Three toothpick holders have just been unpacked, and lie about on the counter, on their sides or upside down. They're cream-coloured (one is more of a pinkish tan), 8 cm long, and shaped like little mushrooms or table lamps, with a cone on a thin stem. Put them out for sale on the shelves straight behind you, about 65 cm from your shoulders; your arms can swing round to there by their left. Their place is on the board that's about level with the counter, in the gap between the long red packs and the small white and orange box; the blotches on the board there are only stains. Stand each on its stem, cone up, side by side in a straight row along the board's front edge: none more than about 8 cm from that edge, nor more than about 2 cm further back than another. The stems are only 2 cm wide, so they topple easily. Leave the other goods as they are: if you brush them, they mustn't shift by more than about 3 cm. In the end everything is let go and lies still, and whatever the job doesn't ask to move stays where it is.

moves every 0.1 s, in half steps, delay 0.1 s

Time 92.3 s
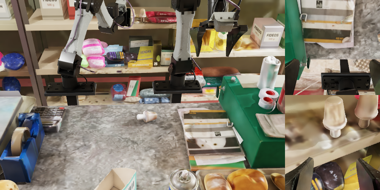C535 R476646650533500594594505467054 L552599439504589454400501495087

R479438341490508492506
R491456334483510497506
R500480325475514502508
R504504320466516506505
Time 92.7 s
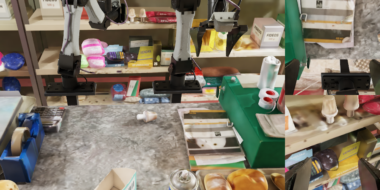C535 R471633625535503593593503464059 L552599439504589454400501495087

R505524315459518510507
R503538311453520512500
R504550306449522517505
R503558304446524519500
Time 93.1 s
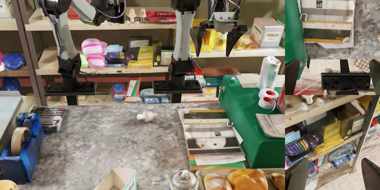C535 R473625597545514588589502455067 L552599439504589454400501495087

R505564303443528523500
R501570305441530527500
R501572308439534531500
R504560313443536533500
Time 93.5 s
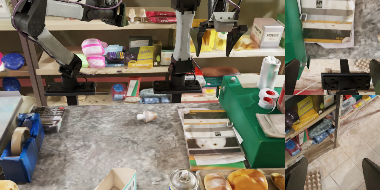C535 R476623567559531575579499439068 L552599439504589454400501495087

R506540319447540532500
R506528324450542533500
R501530327452544536500
R501532330454546540500
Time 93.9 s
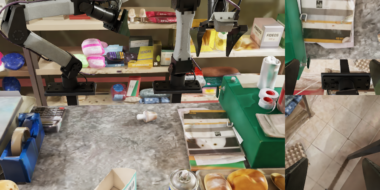C535 R481623539570552549560494420068 L552599439504589454400501495087

R497538332456546546500
R497540335458544549500
R498552336461540557500
R497556339464534562500
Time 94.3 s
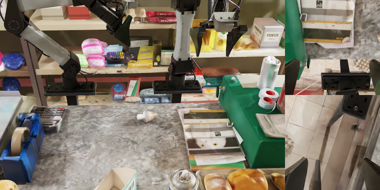C535 R484624512569570515533487407068 L552599439504589454400501495087

R501560344470522570500
R501564349475510574500
R509574358483492580500
R511584368491480585500
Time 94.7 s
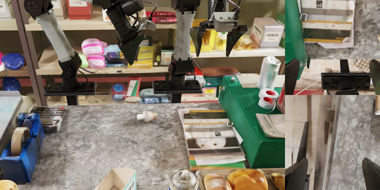C535 R490632486542590493519484403068 L552599439504589454400501495087

R527588384501468581500
R535596393507464577500
R538596408509466561500
R538590420510472548500
